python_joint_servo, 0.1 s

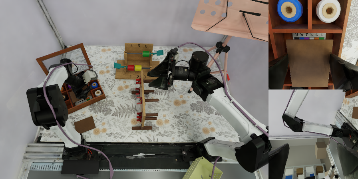R joints 23 73 62 -2 -55 73, 240 -25 351, 18 98 -12, 9 -14 -99, 86. L joints 12 101 71 -53 24 72, 330 341 71, 19 -37 -91, -88 -48 1, 75. Camera -125 44 896, 50 0 -87, 1 -100 1
right.servo_j([0.397, 1.281, 1.082, -0.034, -0.965, 1.267])
right.gripper.move(0.086)
left.servo_j([0.217, 1.764, 1.234, -0.931, 0.414, 1.262])
left.gripper.move(0.075)

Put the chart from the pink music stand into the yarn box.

right.gripper.move(0.087)
left.servo_j([0.215, 1.792, 1.184, -0.806, 0.399, 1.272])
left.gripper.move(0.060)
